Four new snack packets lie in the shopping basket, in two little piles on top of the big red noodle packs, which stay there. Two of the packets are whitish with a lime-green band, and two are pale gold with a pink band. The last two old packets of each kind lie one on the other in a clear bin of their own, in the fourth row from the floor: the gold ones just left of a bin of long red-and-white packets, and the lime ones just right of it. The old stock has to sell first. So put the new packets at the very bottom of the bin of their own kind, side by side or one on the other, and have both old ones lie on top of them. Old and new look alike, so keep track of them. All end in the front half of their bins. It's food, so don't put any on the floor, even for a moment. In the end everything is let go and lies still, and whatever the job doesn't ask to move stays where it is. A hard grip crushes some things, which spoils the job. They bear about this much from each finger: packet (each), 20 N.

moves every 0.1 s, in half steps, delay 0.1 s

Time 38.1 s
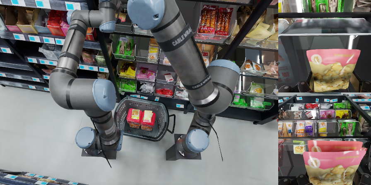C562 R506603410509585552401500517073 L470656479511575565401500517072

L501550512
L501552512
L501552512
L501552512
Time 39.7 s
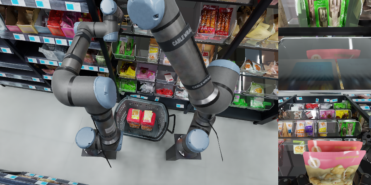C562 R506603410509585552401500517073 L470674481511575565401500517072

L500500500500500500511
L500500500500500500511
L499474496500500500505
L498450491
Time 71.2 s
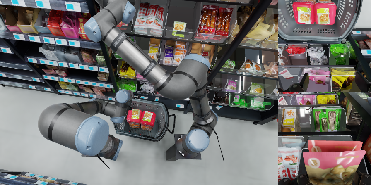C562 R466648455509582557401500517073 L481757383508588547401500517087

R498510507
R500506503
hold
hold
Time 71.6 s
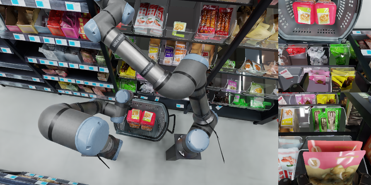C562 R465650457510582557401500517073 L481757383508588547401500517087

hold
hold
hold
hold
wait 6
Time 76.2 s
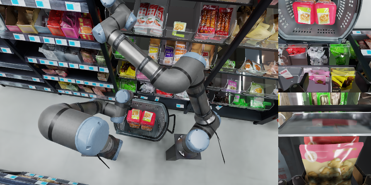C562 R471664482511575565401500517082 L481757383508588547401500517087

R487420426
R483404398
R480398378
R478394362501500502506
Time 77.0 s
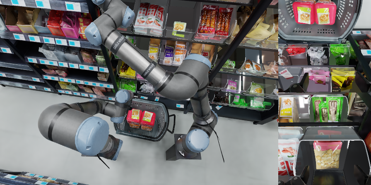C562 R467647461511576565401501517085 L481757383508588547401500517087

R484416383
R485418387
R490436416
R494454444
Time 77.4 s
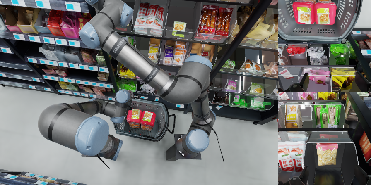C562 R465638447512576564401501517087 L481757383508588547401500517087

R498470466
R501480482
R501486489
R502488493
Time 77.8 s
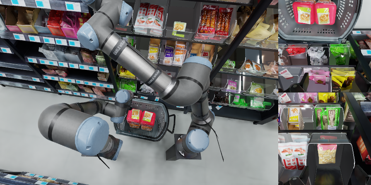C562 R464634441512576564401501517087 L481757383508588547401500517087

R502492499
R501496502
hold
hold
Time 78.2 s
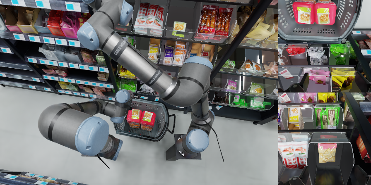C562 R464632440511575565401500517087 L481757383508588547401500517087

R500504503
R500504503
R500504503
R498504501
R500504500
R500504500
R499504498
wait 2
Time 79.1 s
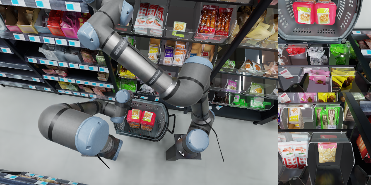C562 R464632440511575565401500517087 L481757383508588547401500517087

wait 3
R510498503
R536498510
R579496519498502501500
R632494525
R684496530
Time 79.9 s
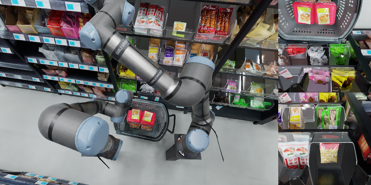C562 R467633441511576564401501517087 L481757383508588547401500517087

R729502525497502502500
R767512516
R715512508
R731524493
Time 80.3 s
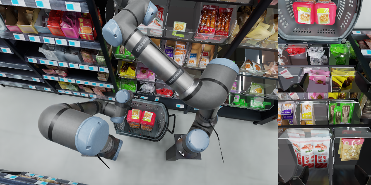C562 R492634445511577563402500518087 L481757383508588547401500517087

R742536477
R762550461
R711542463
R709550452503498500500
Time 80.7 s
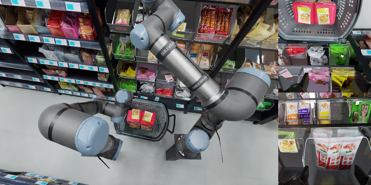C562 R520638443511577563402500518087 L481757383508588547401500517087

R696554445
R689560440504498499500
R668558439
R628546450
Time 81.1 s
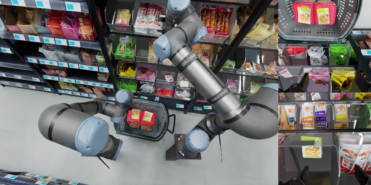C562 R544644437511576564401500517087 L481757383508588547401500517087

R587530465
R549516479
R527508489
R513502494
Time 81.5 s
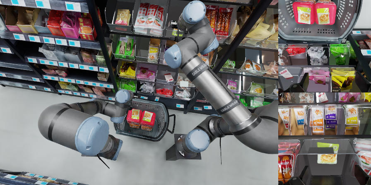C562 R556649432511576564401500517087 L481757383508588547401500517087

R508500497
R506498498
R504498499
hold
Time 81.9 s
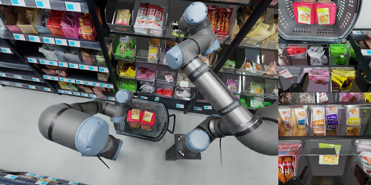C562 R558649432511576564401500517087 L481757383508588547401500517087

hold
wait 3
R499506534
R505526613
R522552692
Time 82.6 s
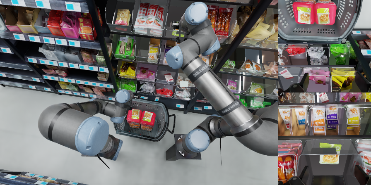C562 R558649432511576565401500517087 L481757383508588547401500517087

R532564712
R531556672
R526540617
R516524566
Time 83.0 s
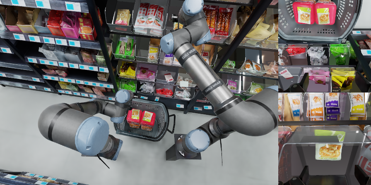C562 R560655452511576564401500517087 L481757383508588547401500517087

R509512534
R502506516
R501502507
hold
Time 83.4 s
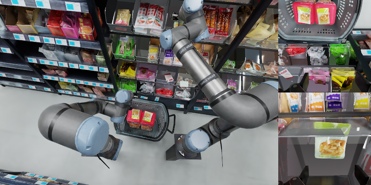C562 R562658460511576564401500517087 L481757383508588547401500517087

hold
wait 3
L501502502
L505508509
L508518519
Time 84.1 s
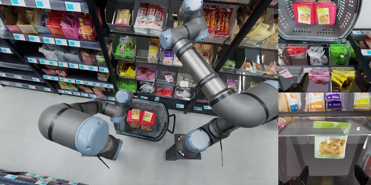C562 R562658461511576564401500517087 L481757383508588547401500517087

L514530534
L520544545
L526562556500498500500
L530580563
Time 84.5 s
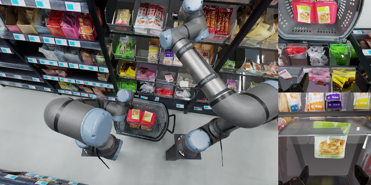C562 R562657460511576565401500517087 L483760387508588547401500517087

L533602568500496500500
L536622568
L536644565500494500500
L536664558
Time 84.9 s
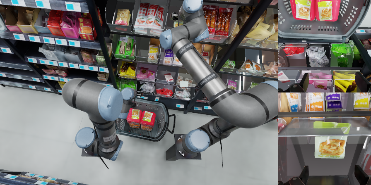C562 R562658460511576564401500517087 L486772395507588547401500515087

L532682546
L528696532501496502500
L520706515501496502500
L513714497501494502500
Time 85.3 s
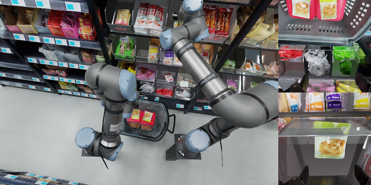C562 R562658460511576564401500517087 L490792401506588547401500513087

L504716479
L499712463
L490704449500496500500
L483690437
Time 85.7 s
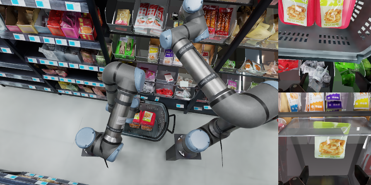C562 R562657460511576565401500517087 L491818400505588547401500511087

L478672431500496500500
L477650429
L477626432
L480600442
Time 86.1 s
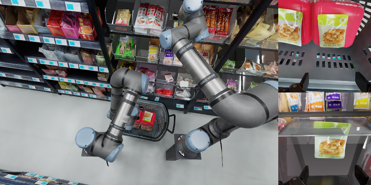C562 R562657460511576565401500517087 L489839392504588547400500510087

L485572456
L489546470
L494526482
L498514491
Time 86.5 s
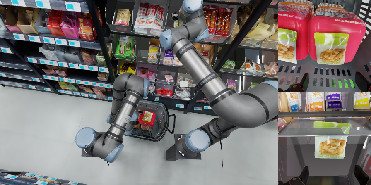C562 R562658460511576564401500517087 L487849386504588547400500509087

L499506496
hold
hold
hold
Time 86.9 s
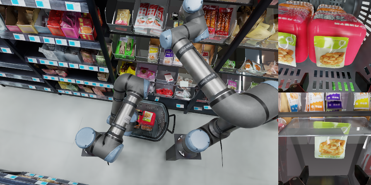C562 R562658460511576564401500517087 L487850385504588547400500509087

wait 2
R500512503502502499500 L501506502500498500500
R502524506 L501514502501498502500
R502536509 L501522504501498504500
R502544509 L500528503501498507500
R502548509 L500530503501498507500
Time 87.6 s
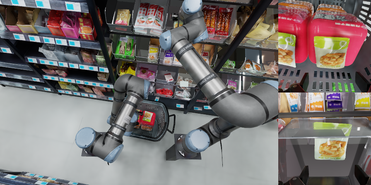C562 R562659461512575565402500517087 L487851386504588548400499509087

R502546509 L501530502501498507500
R503544510 L501528502499498506500
R503542508 L501526502
R503538508 L501524502499498506500
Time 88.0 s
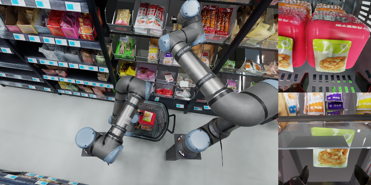C562 R562665462512575565402500518087 L487855386500588548400496508087

R502530506 L500518500
R502526506 L498518501
R501524504 L498520501
R501524504 L498520501
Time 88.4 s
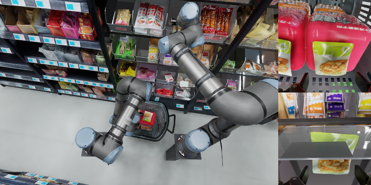C562 R563668463512575565402500518087 L487857386499588548400494507087

R501524504 L498522501
R501524504 L498520501
R501522504 L498518501
R501520504 L498518501
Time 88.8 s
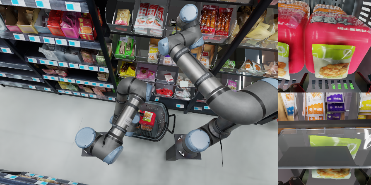C562 R563671463512575565402500518087 L487859387498588548400494507087

R502518503 L498516501
R501516502 L498514501
R501514502 L498514501
R501514502 L498512501
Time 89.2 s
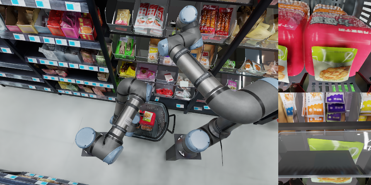C562 R563673464512575565402500518087 L487862387498588548400494507087

R501512502 L498510501
R501512502 L498510501
R501512502 L498510501
R501512502 L498510501
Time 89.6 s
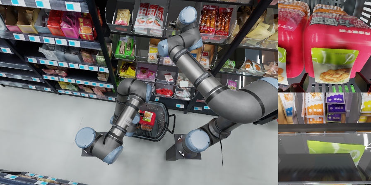C562 R563674464512575565402500518087 L487863387498588548400494507087

R501512502 L497510500
R501512502 L497510500
R501512502 L497508500
R501510502 L498508501
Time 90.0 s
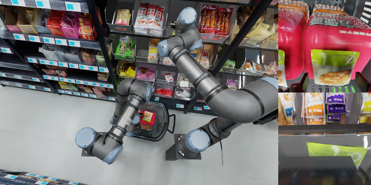C562 R563675464512575565402500518087 L487864387498588548400494507087

R501510502 L498508501
R500508500 L498506501
R500508500 L498506501
R500506500
